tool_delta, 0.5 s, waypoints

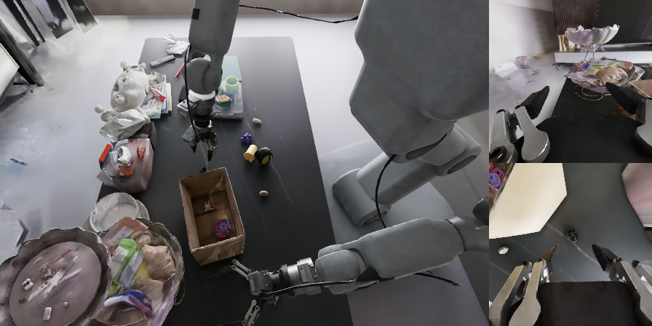R -143 786 566, -11 98 -15, -85 -1 53, 66. L -71 714 96, -95 26 -20, -21 -3 98, 100. Camera 894, 0 83 56, 100 0 0

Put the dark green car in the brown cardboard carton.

R503486502489500566501
